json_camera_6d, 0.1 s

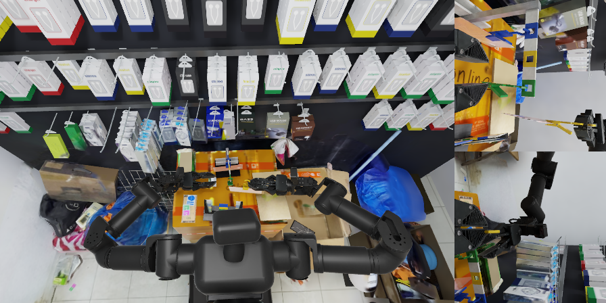R 104 139 1062, -98 0 22, 12 -84 53, 3. L -71 141 1209, 95 -3 32, 19 86 -47, 30. Camera 1275, 0 -48 -88
{"right": {"position": [0.104, 0.139, 1.062], "rotation": [-0.181, -0.545, -0.819, 0.118, -0.839, 0.532], "gripper": 0.003}, "left": {"position": [-0.071, 0.141, 1.209], "rotation": [0.261, -0.505, -0.823, 0.186, 0.862, -0.471], "gripper": 0.030}}

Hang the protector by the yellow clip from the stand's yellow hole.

{"right": {"position": [0.130, 0.138, 1.074], "rotation": [-0.198, -0.516, -0.834, 0.159, -0.856, 0.492], "gripper": 0.000}, "left": {"position": [-0.071, 0.141, 1.209], "rotation": [0.261, -0.505, -0.822, 0.186, 0.862, -0.471], "gripper": 0.031}}
